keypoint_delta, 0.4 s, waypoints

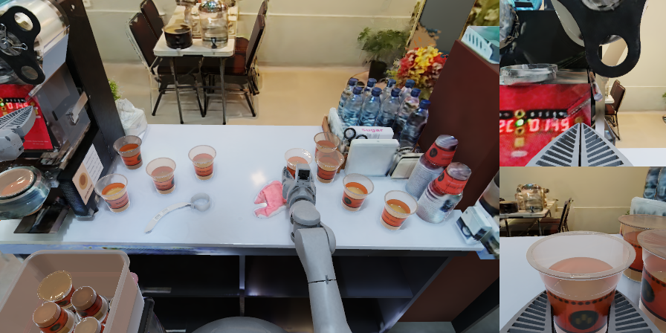R 177 753 784, 8 34 94, 100 0 -8, 67. L -508 412 617, 0 13 99, 100 1 0, 0. Camera 787, 1 68 73, 100 -2 0

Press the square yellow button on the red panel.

R500500500505500499496500501 L500501503500501500500502500
